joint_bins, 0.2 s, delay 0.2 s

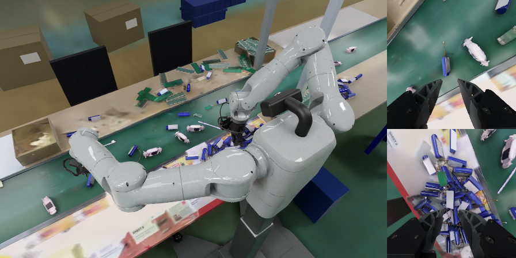R joints 30 -62 -42 -127 133 47 -28, 270 -68 116, 2 2 -100, 88 -47 0, 32. L joints 2 -24 15 -58 -28 41 -52, 470 560 84, 18 13 -97, -56 -80 -21, 33. Camera -264 496 1050, 56 -35 -75, -53 -85 0

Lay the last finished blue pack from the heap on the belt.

130 127 126 128 128 127 129 105 128 128 128 128 129 128 127 111
